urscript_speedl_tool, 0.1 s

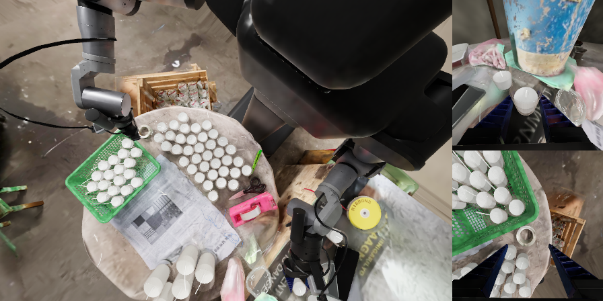R -392 761 171, -24 97 -8, -38 -2 93, 89. L 248 643 -417, -4 25 -97, -100 -1 3, 49. Camera 869, 0 100 9, 100 0 0

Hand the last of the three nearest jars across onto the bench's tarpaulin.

speedl(in_tool([-0.001, 0.002, 0.003, 0.00, 0.00, 0.00]), a=5) # right
rq_move(33) # right
speedl(in_tool([-0.008, 0.003, -0.001, -0.02, -0.05, -0.02]), a=5) # left
rq_move(70) # left
